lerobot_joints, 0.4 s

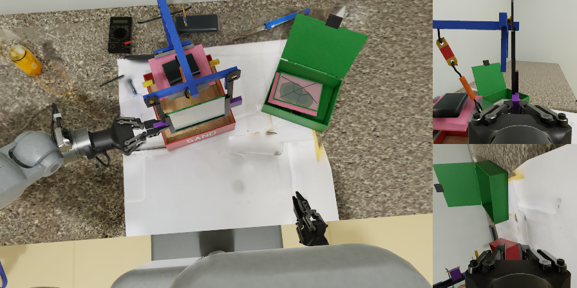R joints 35 -70 -145 130 117 -3 -23, 201 -212 116, 91 20 -36, -40 20 -90, 25. L joints 141 17 -70 -107 -71 -30 33, 384 101 241, 24 -96 -16, -97 -25 5, 11. Camera 129 1 1044, 24 -2 -97, -7 -100 0
{"right_j1.pos": 34.6, "right_j2.pos": -69.6, "right_j3.pos": -145.1, "right_j4.pos": 129.9, "right_j5.pos": 116.6, "right_j6.pos": -2.8, "right_j7.pos": -23.2, "right_grip.pos": 28, "left_j1.pos": 141.0, "left_j2.pos": 17.3, "left_j3.pos": -70.3, "left_j4.pos": -107.4, "left_j5.pos": -70.5, "left_j6.pos": -29.7, "left_j7.pos": 32.7, "left_grip.pos": 12}

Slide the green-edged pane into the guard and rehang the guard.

{"right_j1.pos": 34.6, "right_j2.pos": -69.6, "right_j3.pos": -145.1, "right_j4.pos": 129.9, "right_j5.pos": 116.6, "right_j6.pos": -2.8, "right_j7.pos": -23.2, "right_grip.pos": 29, "left_j1.pos": 141.4, "left_j2.pos": 17.7, "left_j3.pos": -70.9, "left_j4.pos": -106.5, "left_j5.pos": -71.2, "left_j6.pos": -29.6, "left_j7.pos": 32.9, "left_grip.pos": 0}
